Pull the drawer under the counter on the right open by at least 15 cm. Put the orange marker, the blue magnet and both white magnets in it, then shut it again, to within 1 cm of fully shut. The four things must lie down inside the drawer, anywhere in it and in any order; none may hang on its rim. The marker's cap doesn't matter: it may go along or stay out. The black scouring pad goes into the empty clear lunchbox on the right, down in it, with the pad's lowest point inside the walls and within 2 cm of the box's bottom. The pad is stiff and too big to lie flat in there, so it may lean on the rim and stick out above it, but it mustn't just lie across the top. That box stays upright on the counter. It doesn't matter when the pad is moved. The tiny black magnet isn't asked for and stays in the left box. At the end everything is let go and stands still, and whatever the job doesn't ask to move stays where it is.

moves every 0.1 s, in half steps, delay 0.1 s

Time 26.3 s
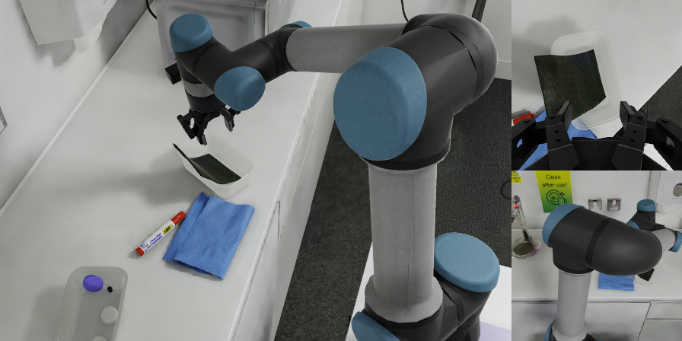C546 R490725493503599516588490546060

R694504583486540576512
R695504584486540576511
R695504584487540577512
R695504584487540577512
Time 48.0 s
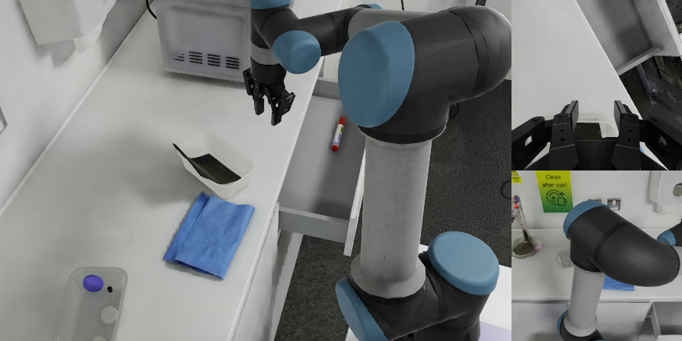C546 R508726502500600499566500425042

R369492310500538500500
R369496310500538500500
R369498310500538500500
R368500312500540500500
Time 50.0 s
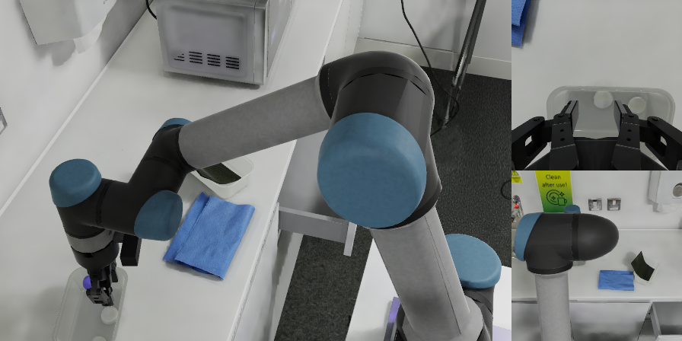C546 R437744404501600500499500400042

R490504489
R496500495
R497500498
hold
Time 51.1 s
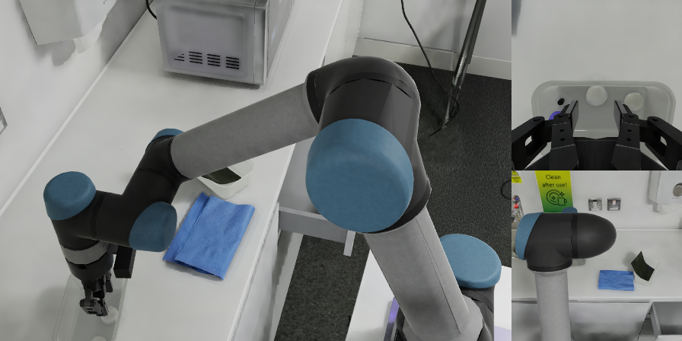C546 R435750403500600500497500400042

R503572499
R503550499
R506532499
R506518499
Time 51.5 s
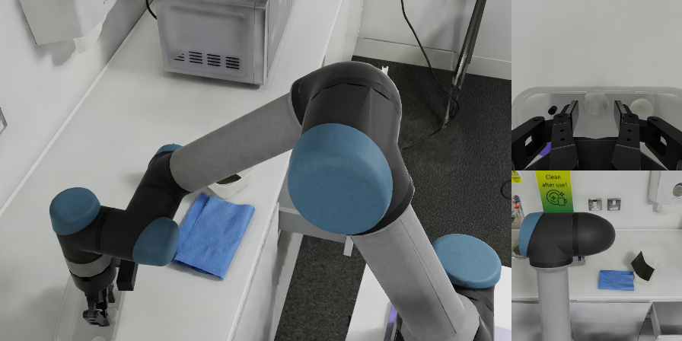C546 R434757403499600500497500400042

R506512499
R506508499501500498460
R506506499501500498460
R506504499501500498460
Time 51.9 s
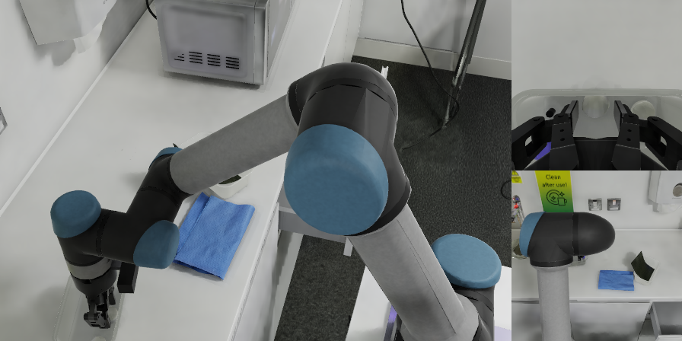C546 R434758403500600500497500400041

R504502500
R504500500500500500470
R504500500500500500470
R504500500500500500470
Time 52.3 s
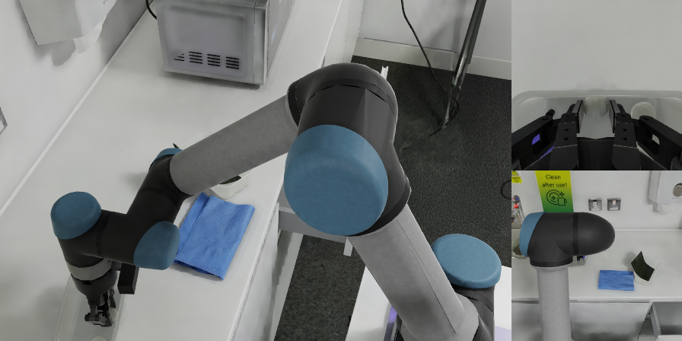C546 R435758403500600500497500400030

hold
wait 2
R503464499
R504428500
R513376510
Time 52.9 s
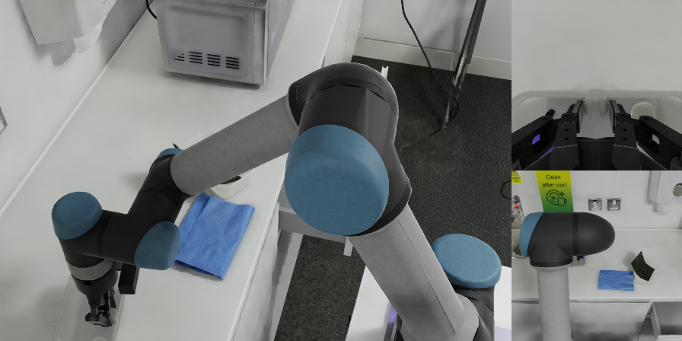C546 R435757403500600500497500400030

R518332521
R549330554500498500490
R578342586501494503490
R609378620501492503490
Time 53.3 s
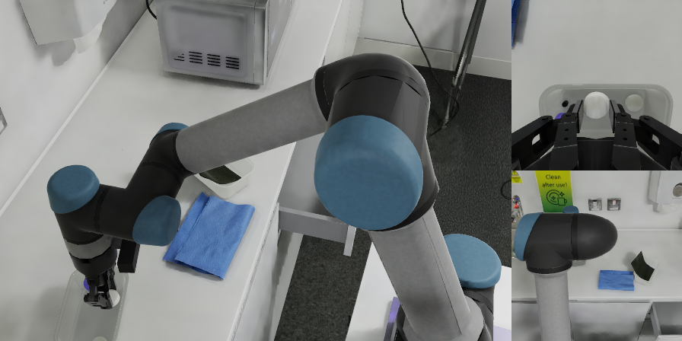C546 R439740406501600500497500400030

R633410642501490503490
R648438656502490501490
R655454660500488500490
R660464663500488500490
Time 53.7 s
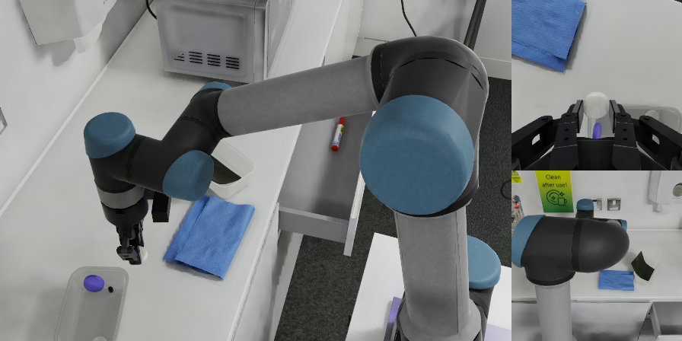C546 R455730423500600500501500400030

R662468664500488500490
R663474665500488500490
R663478665500488500490
R663482665501488503490
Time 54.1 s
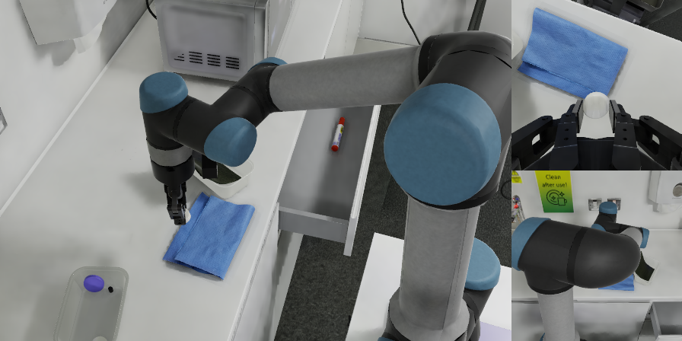C546 R474727444501600500506500400030

R663486665501490503490
R663490665501490503490
R663492665502490501490
R663496665500488500490
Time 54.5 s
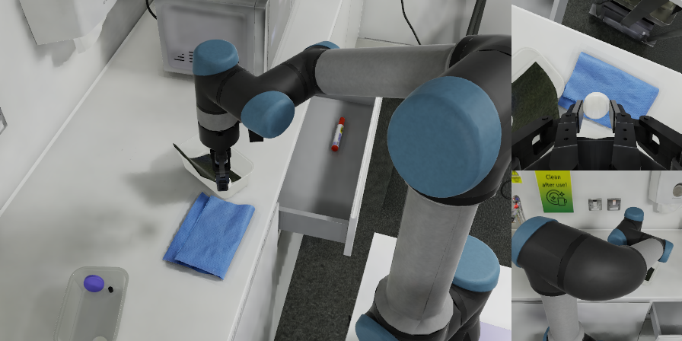C546 R493726464500600500511500401030

R663498665500488500490
R663506665500488500490
R663514665502488501490
R663528662502488501490
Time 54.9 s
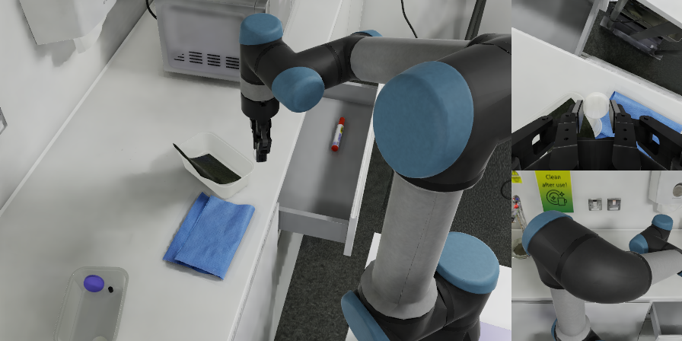C546 R512727484500600499515499401030

R662540664502488501490
R658554662502488501490
R657564661500488500490
R646590652500488500490
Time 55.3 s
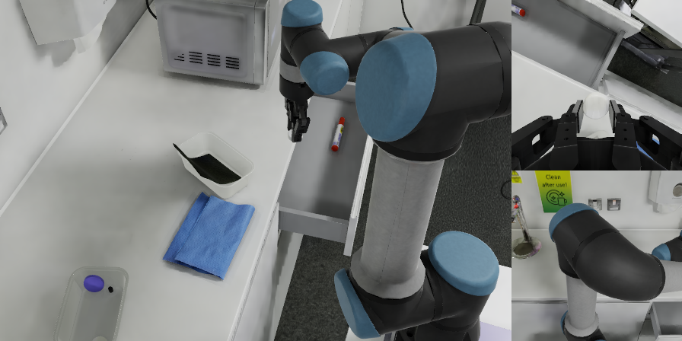C546 R531733503500600499520499402030

R635612643502488501490
R610646615502492501490
R587674592502494501490
R558696562
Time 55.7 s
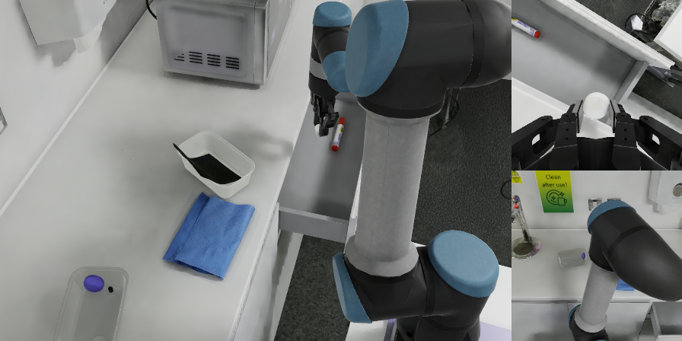C546 R546747519500600499524499403030

R536712537
R519720519
R509724508
R503712502
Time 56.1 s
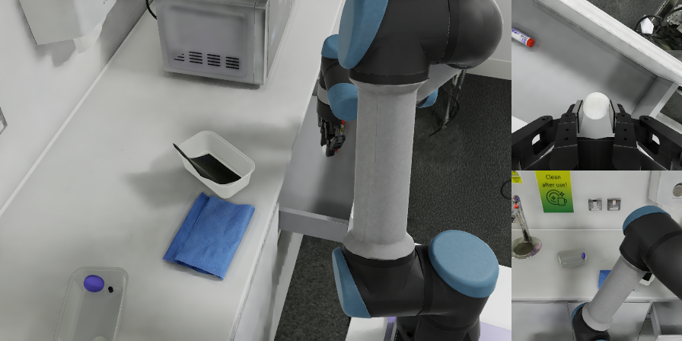C546 R550773523499600500525500403030

R503698499
R501668498
R501642498
R502602501
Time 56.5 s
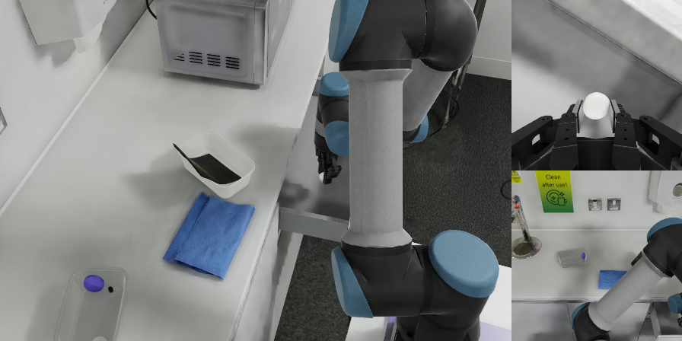C546 R550796523500600499525499403030

R502572504
R501542506
R500522507
R500510507503500499514
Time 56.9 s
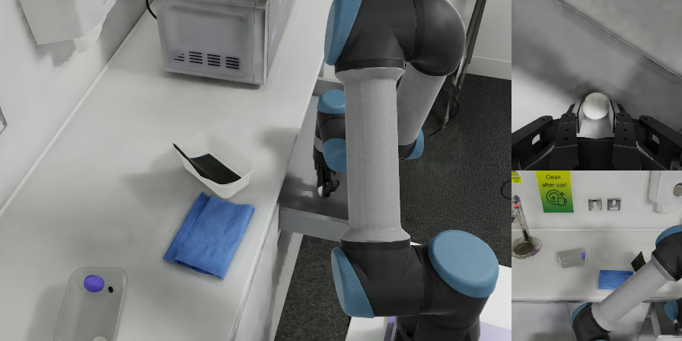C546 R550805522500600499525499403030

R500504507503500499506
R500500507503500499506
R501498506500500500506
R501496503
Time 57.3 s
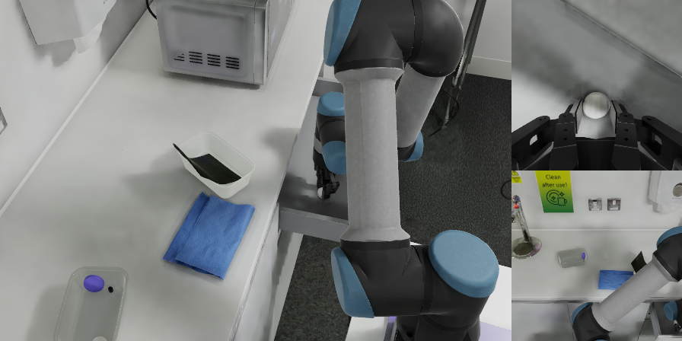C546 R551806523500600500525500403037

R502496501
hold
hold
hold
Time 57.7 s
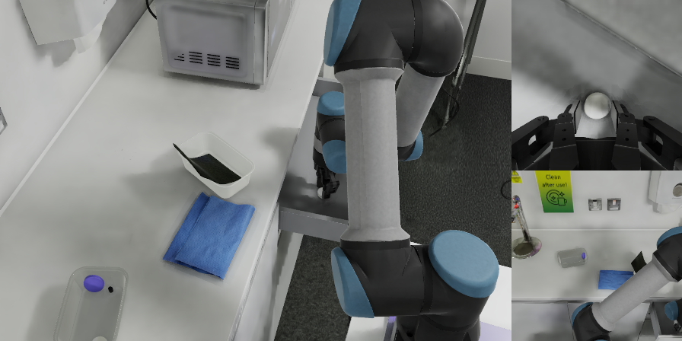C546 R551806523500600499525500403036

hold
hold
hold
hold
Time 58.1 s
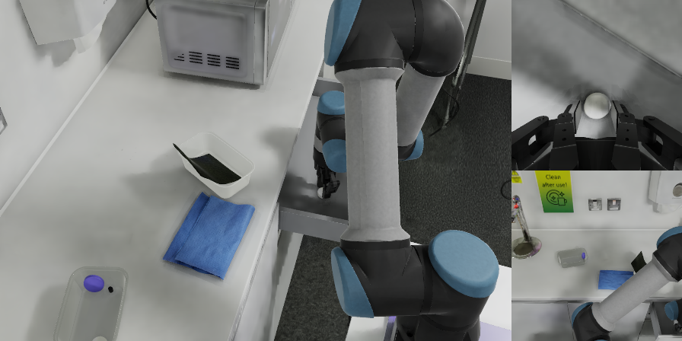C546 R551805523500600499525500403036

hold
R498458499
R498418499
R499364497
R499324497
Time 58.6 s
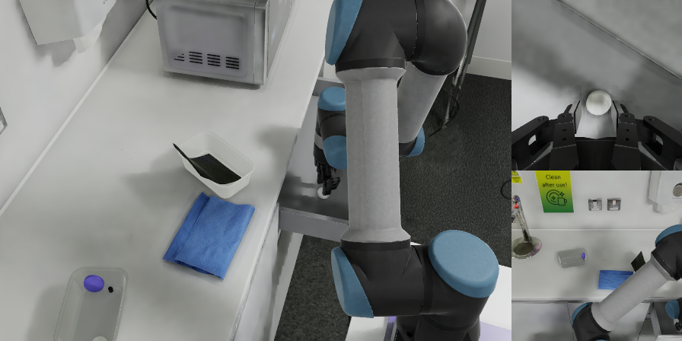C546 R551799524500600500525500403036

R500298496
R500284493
R500276493
R500274493
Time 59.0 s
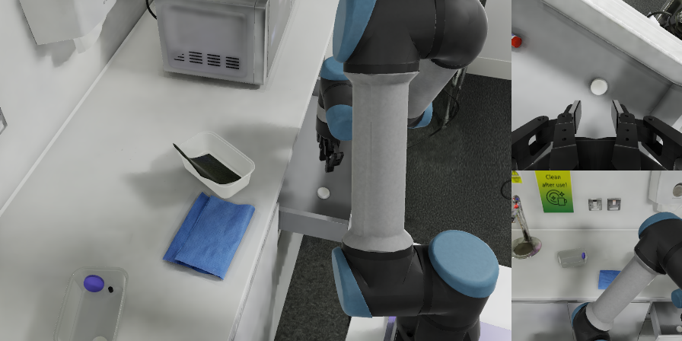C546 R551775524500600500525500403036

R498270492
R496270491
R477280469501504498500
R455292448501508498500
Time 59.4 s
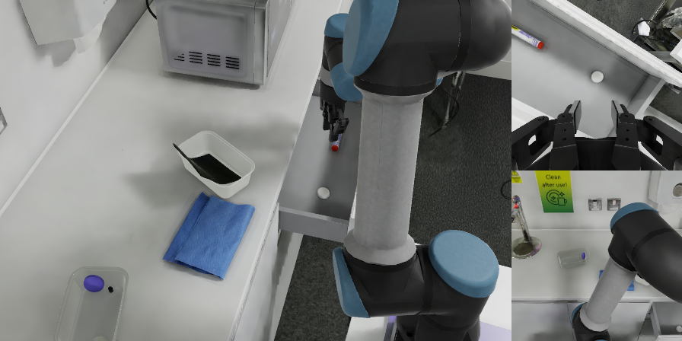C546 R550747523500600500525500403036

R421336411499520497500
R392378381499532497500
R371424356499538497500
R358458341499542497500
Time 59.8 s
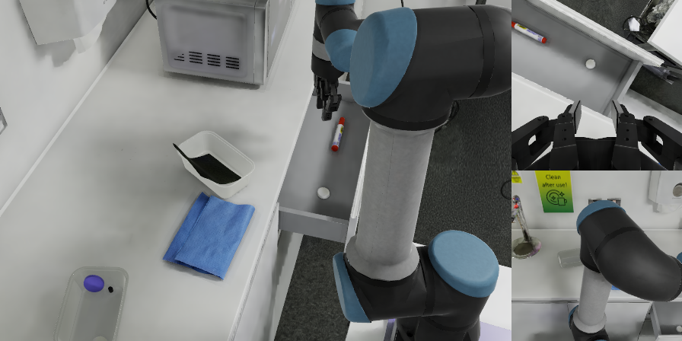C546 R540728512500600500516500401036

R350480332498542496500
R348494328498544496500
R347500325498544496500
R347502325499544494500
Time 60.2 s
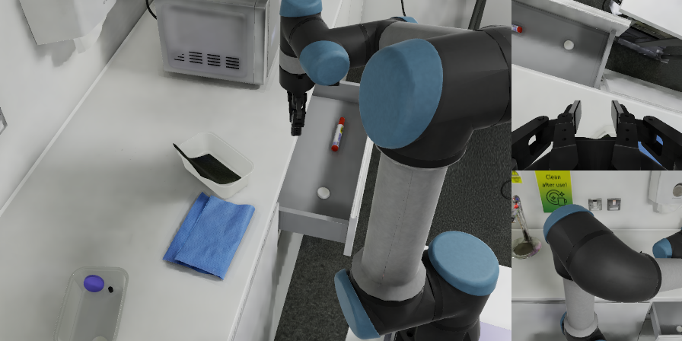C546 R522725493501600499498499400036

R347504322499544494500
R347504322497542493500
R347506322496542495500
R347506322496542495500
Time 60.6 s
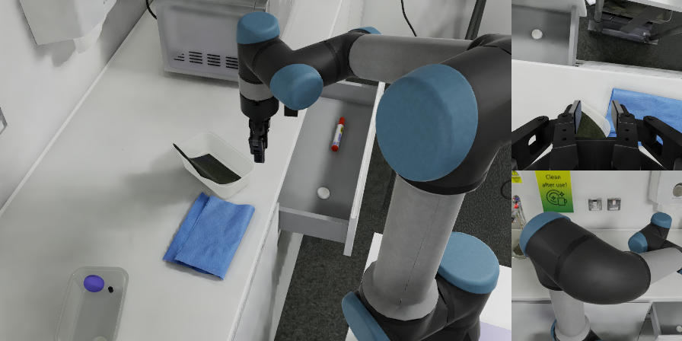C546 R503725472503600498480499402036

R347510325498544496500
R347514325498544496500
R346524327499544494500
R346530327499544494500
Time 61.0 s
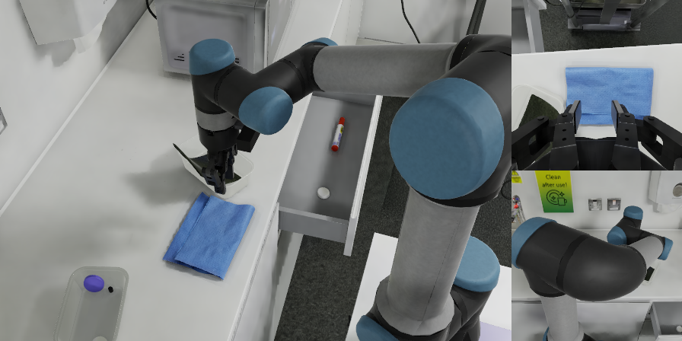C546 R485726451504600497463498407036

R346540327499544494500
R346548327499544494500
R347554329498542496500
R347558329498542496500
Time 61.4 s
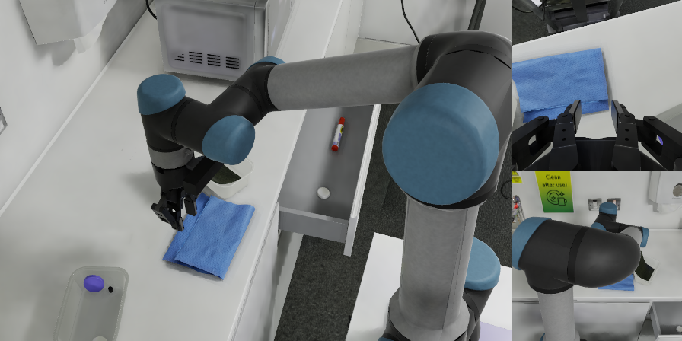C546 R467730431505600495446499416036

R347560329498542496500
R347562329498542496500
R353560335499542494500
R358558341499540494500
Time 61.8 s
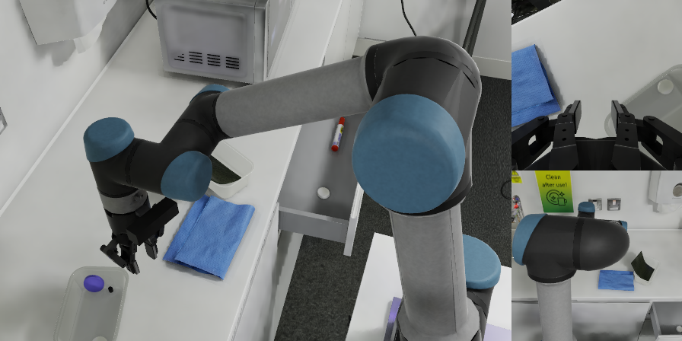C546 R448737411506600493432499426036

R378552363499536494500
R397546382499530497500
R426536414499522497500
R449526438499514497500
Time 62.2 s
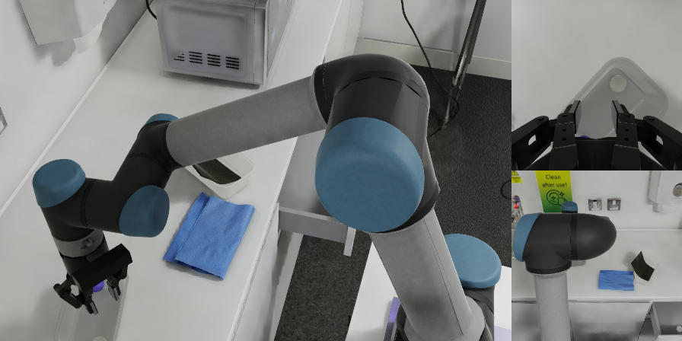C546 R434742395506600492423500437036

R469518462499508497500
R482514477
R491510488
R495510492
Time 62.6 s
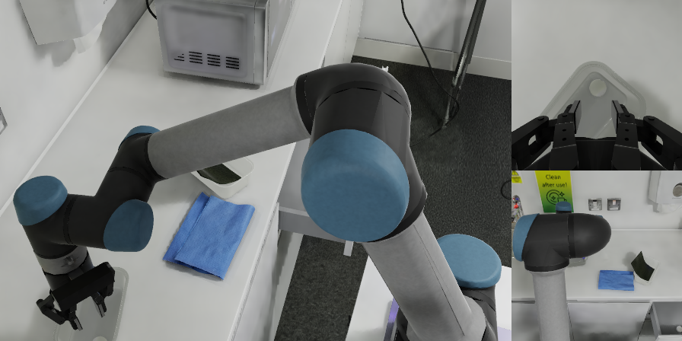C546 R430743391506599492421500439036

R498508496
R498508496
R499506497
R499506497
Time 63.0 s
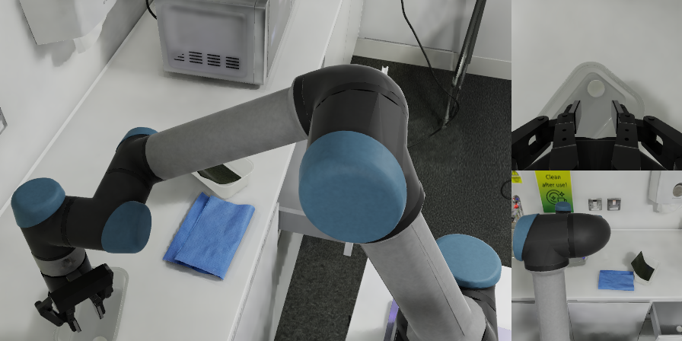C546 R430744391507599492420500439036

hold
hold
hold
hold
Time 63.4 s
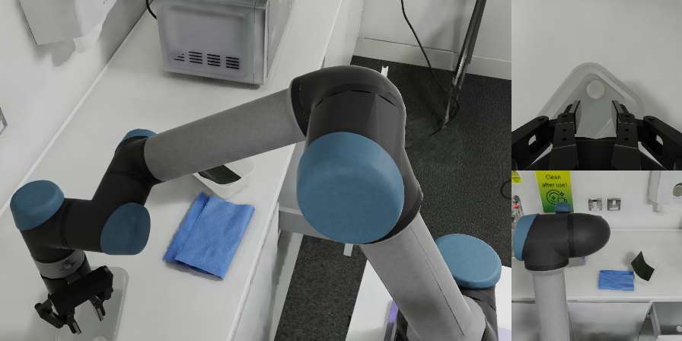C546 R430744390507599492420501440036

hold
R502522501
R502548501
R503572502501502503500
R504590500
R507582500
R507572500
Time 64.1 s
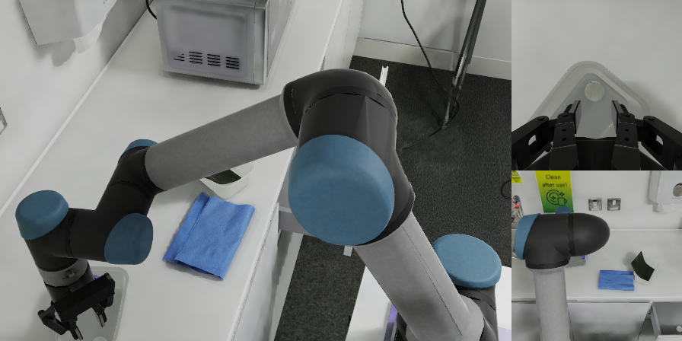C546 R430752390506600492420500440036

R507550500
R504532500
R504518500
R504512500
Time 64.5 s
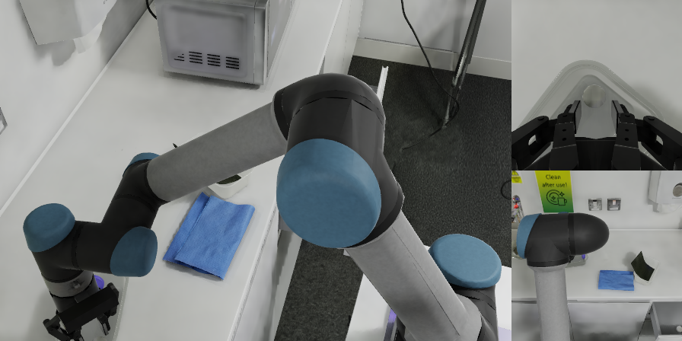C546 R430758390505600492420499440036

R504508500499500497464
R504506500499500497464
R504504500499500497464
R504502500
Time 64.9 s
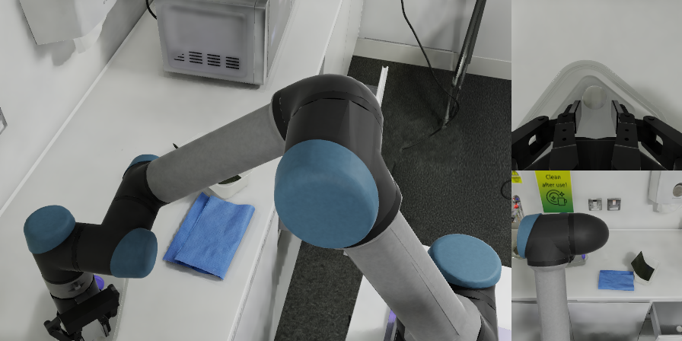C546 R430759390506599492420500440026

R502500501500500500474
R502500501500500500474
R502500501500500500474
R502466501
R502430501
R510378511
R513334520
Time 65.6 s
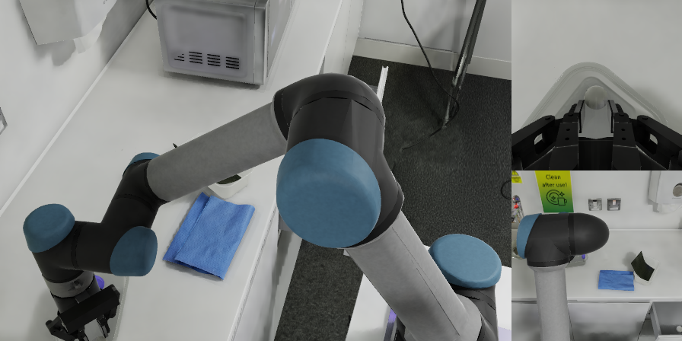C546 R431755390507599492420501440026

R543332555501490503490
R572342589501478503490
R600378623501470503490
R623414647501464503490
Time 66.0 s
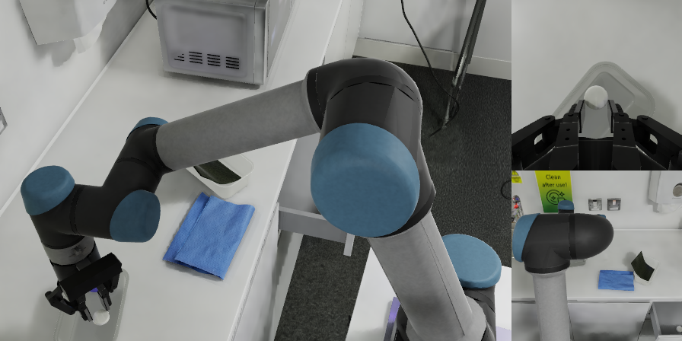C546 R437736397507599492423500436026

R638440661502462501490
R645458668500460500490
R648466672500460500490
R649470673500460500490
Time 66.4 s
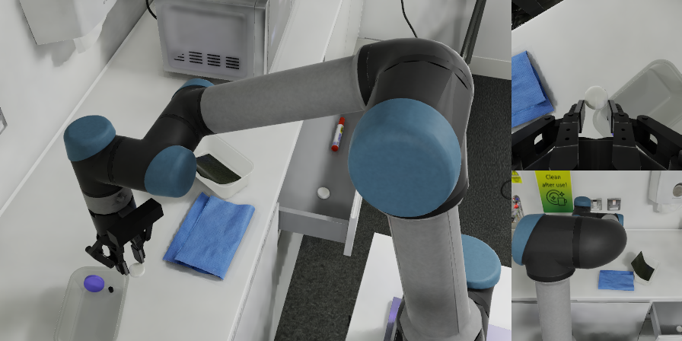C546 R453730417508599493434500425026

R649472673500460500490
R651474674502460501490
R651478674502460501490
R652480672502460501490
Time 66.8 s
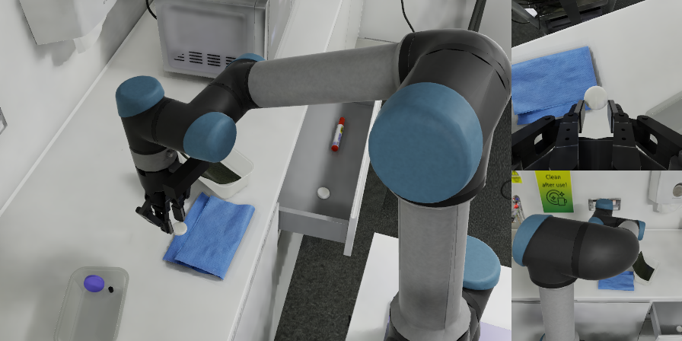C546 R471727438509599494447500415026

R652484672502460501490
R652488672502460501490
R651490674502460501490
R653492675502460501490
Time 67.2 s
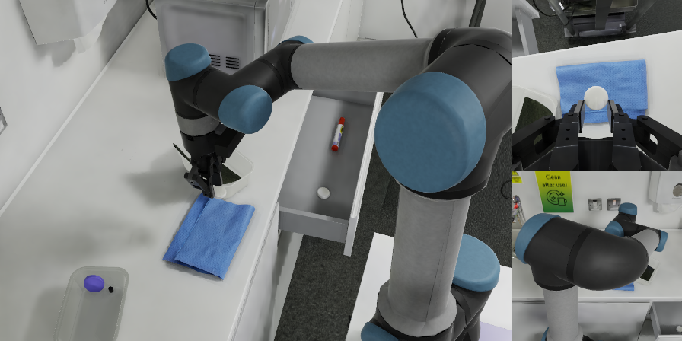C546 R488726459510599496462500407026

R653494675500460500490
R653496675500460500490
R653502675500460500490
R651508674502458501490
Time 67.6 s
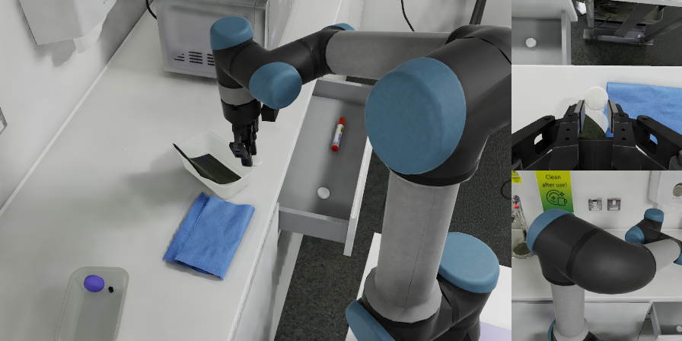C546 R506726480510599497478499402026

R651520674502458501490
R649528673502458501490
R648538675502460501490
R646546674503460499490
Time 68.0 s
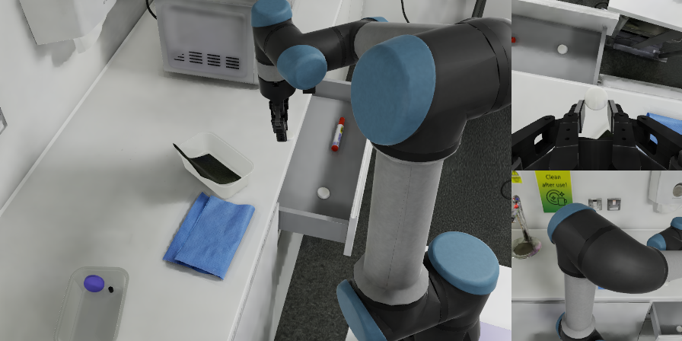C546 R524729501510599499495499400026

R645554672503460499490
R645560672503460499490
R635582662503460499490
R627604652502460501490
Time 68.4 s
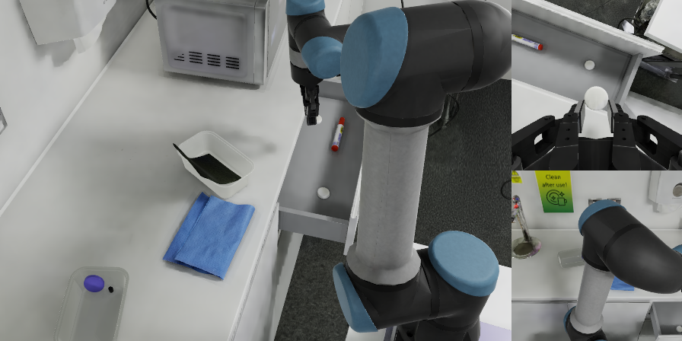C546 R541737521510599501512499401026

R603640623502470501490
R579668596500480500490
R553694563501488498490
R532708539501494498490
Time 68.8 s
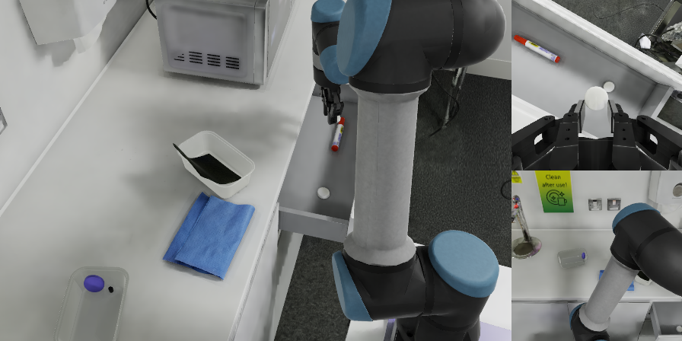C546 R553755535510600502524499403026

R517716522
R508720510
R504708505
R502694501
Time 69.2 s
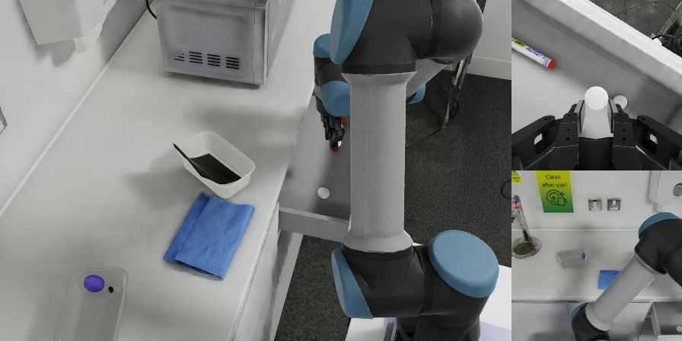C546 R555781538510599502525500403026

R501664498
R501638498
R502598501
R502568504
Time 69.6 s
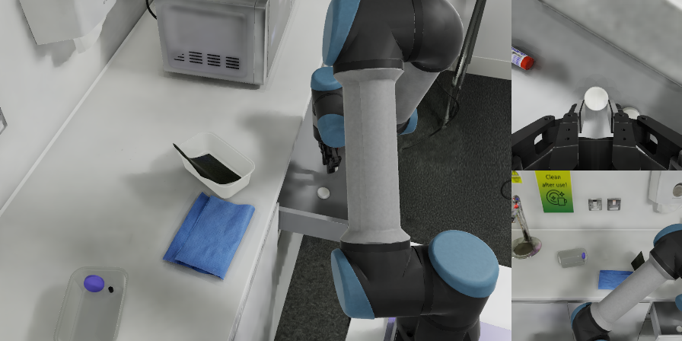C546 R555800537510599502525499403026

R501540506
R501520506
R500508507502500501514
R500502507502500501509
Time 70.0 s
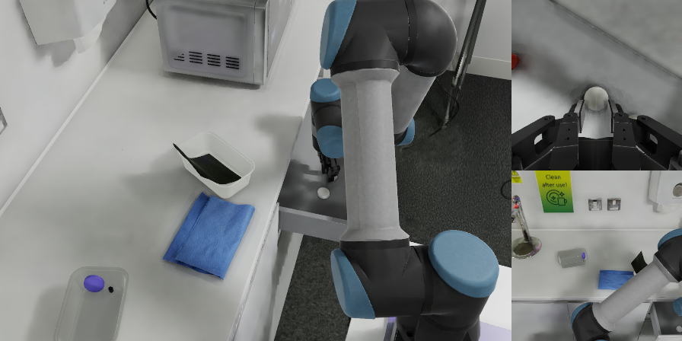C546 R555806537510599502525499403026

R500498507502500501509
R502498508502500501509
R500498507502500501505
R501498506
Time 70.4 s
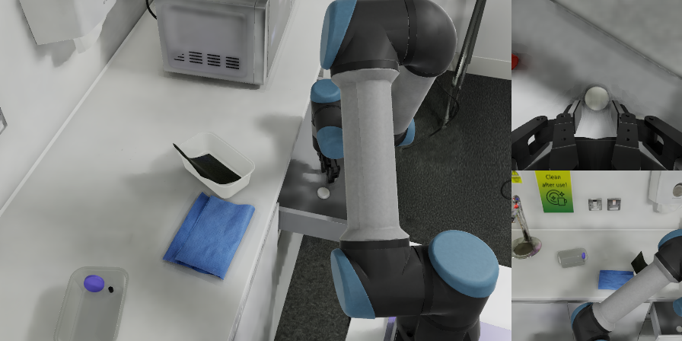C546 R555806537510600502525500403035

hold
hold
hold
hold
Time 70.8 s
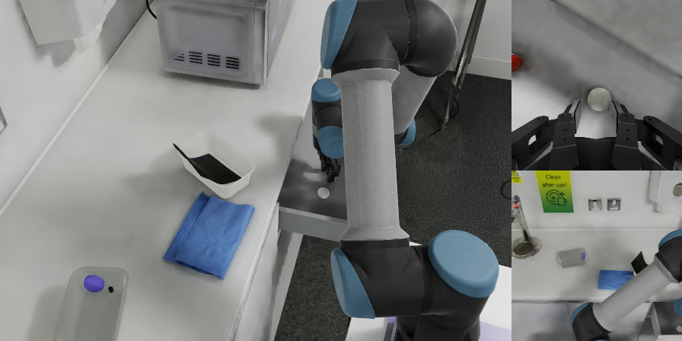C546 R555805538509600503525500403036

hold
R500458500
R500414500
R498360499
R499320497
R500292496
R500278496
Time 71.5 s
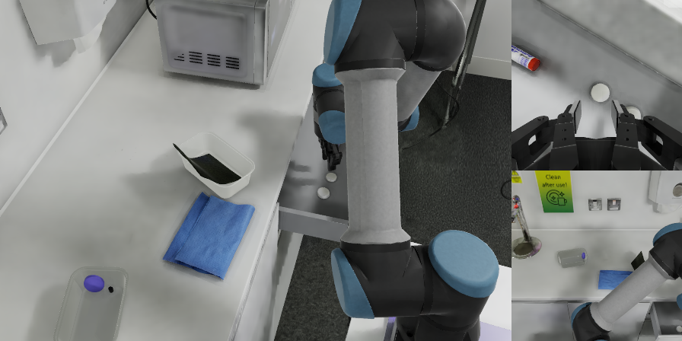C546 R555789538509600503525500403036

R496270491
R494268487
R472274469501494498500
R452282449501488498500
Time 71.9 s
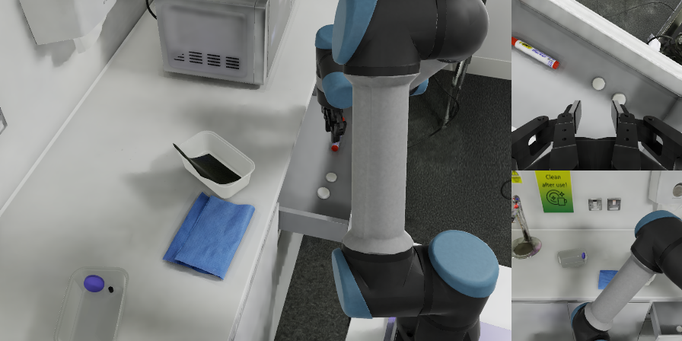C546 R554762537509600502525500403036

R419314419503476499500
R391342395502466501500
R369374374502458501500
R355400358502454501500
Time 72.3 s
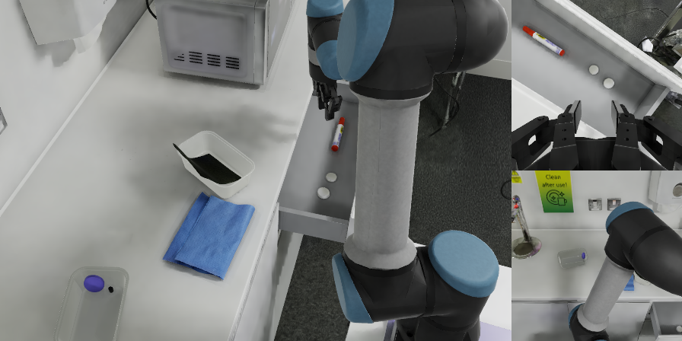C546 R544740528509600504535501406036

R346420346502452501505
R342430341502452501505
R340442337502452501506
R338450336500452500506
